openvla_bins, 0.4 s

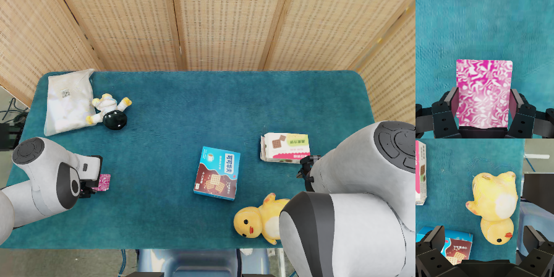R 228 134 565, 3 39 92, 2 92 -39, 85. L -394 150 831, 0 38 93, 1 93 -38, 53. Camera 876, 0 -37 -93

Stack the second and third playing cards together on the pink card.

128 128 128 128 128 128 255 128 130 135 128 128 128 160
